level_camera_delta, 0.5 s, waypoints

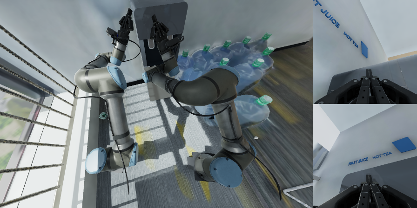R -19 198 636, -39 -77 50, 78 2 63, 0. L -166 198 746, 48 -73 49, 70 -1 -71, 0. Camera 1061, -3 87 48, 100 4 0

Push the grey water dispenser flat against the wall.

R502499497498502500500 L512496490498502503499
